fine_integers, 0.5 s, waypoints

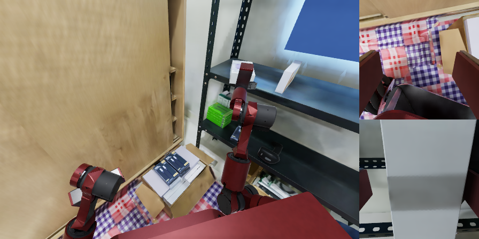R 611 -422 817, 80 -59 -6, -5 3 -100, 76. L 426 216 473, 32 12 -94, 36 -93 0, 59. Base. Head -14 40. Camera 89 -14 1087, 74 -18 -64, -24 -97 0
61120,-42234,81726,-8715,17122,-16199,7638,42609,21650,47273,-29798,-5551,-5304,5940,0,0,0,-2433,6985

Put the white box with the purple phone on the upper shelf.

58686,-40347,82203,-8752,17106,-16156,7547,42614,21654,47298,-29797,-5541,-5309,5966,4,-1,-7,-2417,6971
